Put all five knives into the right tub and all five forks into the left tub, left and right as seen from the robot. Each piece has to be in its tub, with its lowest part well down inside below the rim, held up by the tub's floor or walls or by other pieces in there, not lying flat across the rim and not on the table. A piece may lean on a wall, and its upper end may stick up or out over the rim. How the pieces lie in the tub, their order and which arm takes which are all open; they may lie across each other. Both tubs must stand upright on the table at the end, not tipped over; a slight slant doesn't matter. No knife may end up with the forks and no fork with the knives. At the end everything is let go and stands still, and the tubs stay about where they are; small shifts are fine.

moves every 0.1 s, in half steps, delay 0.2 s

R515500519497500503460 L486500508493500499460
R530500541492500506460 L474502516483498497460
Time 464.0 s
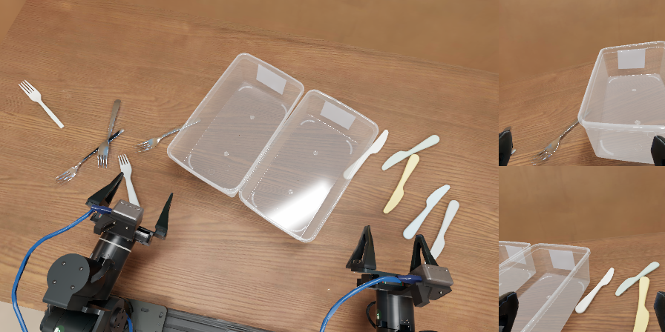C573 R564646264514507599598515485093 L453649286534513593591521464094

R538514555476500515470 L473496517473500493468
R536508559469498523488 L482472515471504489485
R534474559477498526495 L489464514467504486492
R535456561483500525500 L491466513467502485500
R534464559479504527500 L488468517467500485500
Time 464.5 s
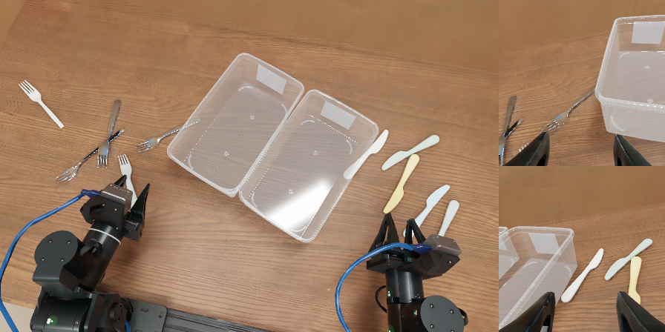C573 R571652272516526595596520478043 L446654289528533590593512466044

R536470559478506528500 L484466518467496486500
R541470561479510525500 L481466522468494488500
R543468561480512524500 L480466523471490489500
R546470562480514523500 L477470526469488490500
R548474562480514523500 L477476526470486492500
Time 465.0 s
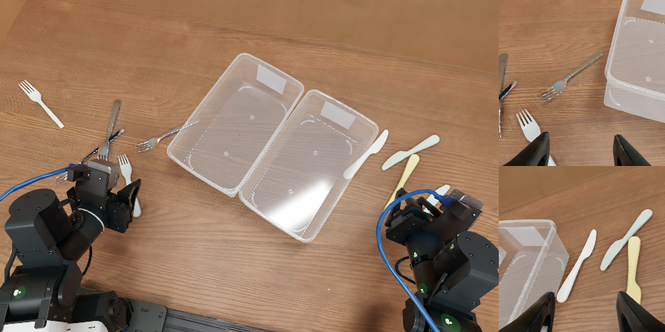C573 R578654283513552584589531467043 L441655291528559576595495469044

R549478563479516521500 L475482527469482494500
R549482563479518521500 L471488524470480496500
R551484563478520519500 L470494525469476499500
R555486563477524517500 L470496525470474501500
R557490562477526513500 L471502524469472503500
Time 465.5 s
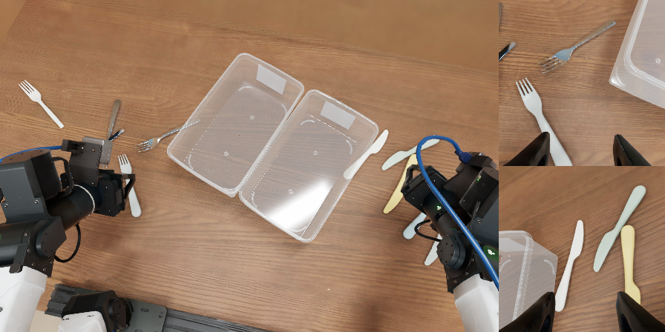C573 R585656293508573567580535452043 L438657293525579556597483481044

R559494561476526511500 L473504523469472505500
R560500558474528510500 L473506523468472506500
R561500560474528510500 L478510523468470508500
R562504559475530507500 L480512523469470510500
R562508559474530505500 L481512520468470512500
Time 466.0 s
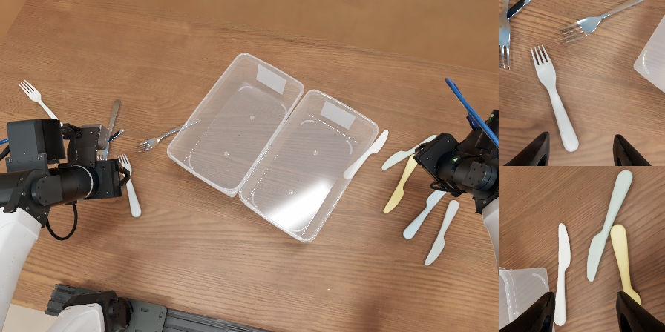C573 R592660304504589546569531434043 L434662294517593534598481501044

R561514556473530504500 L479514521468468512500
R557518553474530501500 L481512522472470515500
R547512540483524497500 L485506520483476512500
R539512533491518495500 L487504519490480511500
R531510525495514494500 L489502518493484510500
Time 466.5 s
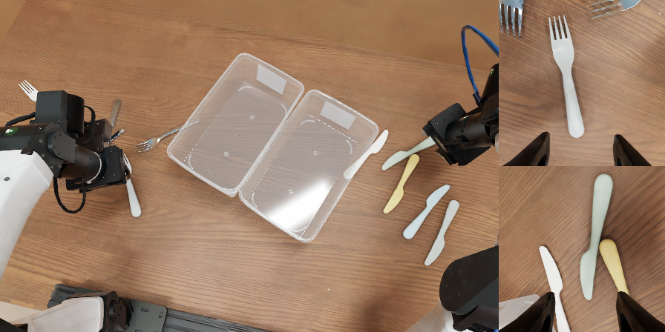C573 R600665313502598522555517418043 L432667295509599509597490520044

R530512522496512495500 L492504517493486508500
R525516517494510496500 L493504514494488507500
R522516514496508495500 L493502514496490506500
R522514514498508495500 L494500516499492507500
R521510512496508495500 L494500516499492507500
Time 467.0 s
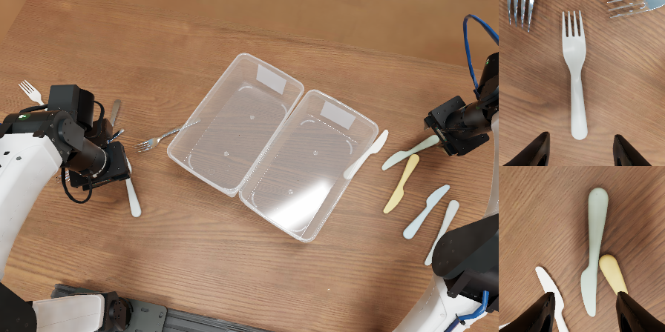C573 R603669317503599515550512414043 L430670295504600502596495528044

R521510512496508495500 L496500515498492505500
R522512514498506495500 L494500516498494505500
R518508510498504495500 L496496515500494504500
R516502506500504496500 L496494515502496505500
R515498504500504496500 L496490515502496505500
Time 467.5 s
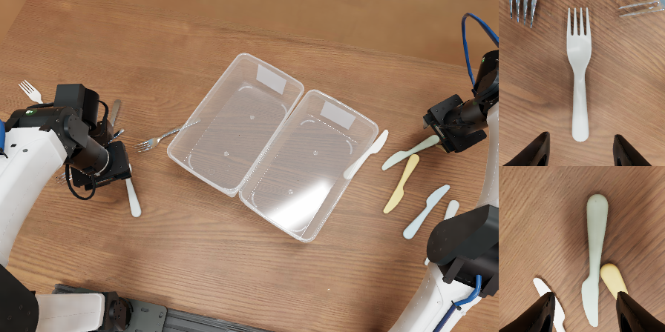C573 R604672319503599512547509412043 L430672295503600498595498531044

R515496504502504495500 L496490515
R515496504502504495500 L497490517
R515498504500502496500 L498492514
R515498504 L498492514
R515498504502502495500 L498492514
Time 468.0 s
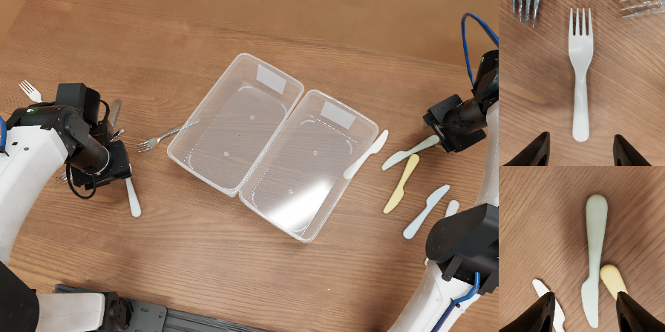C573 R604672319503599512547509412043 L430672295502600498595499532044

R514500502 L498492514
R514502502 L498492514
R513502499 L496492515
R513502499 L496494511
R513502499 L498498505
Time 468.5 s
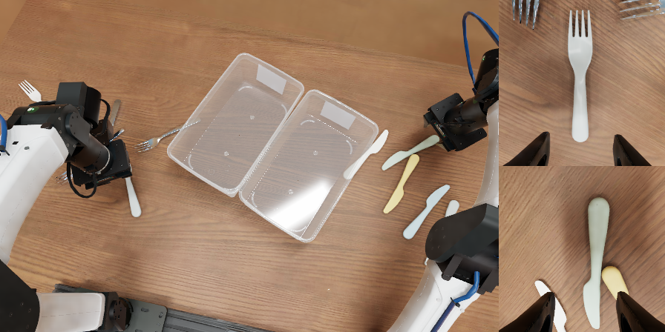C573 R605672319503599512547510412043 L430672296501600498595499532044

R513502499 L498498505
R513502499 L498498505
R513502499 L500498504
R513502499 L500498504
R513502499 L500498504
R510502498 L498498505
R508502498 L498498505
R507502497 L499498503
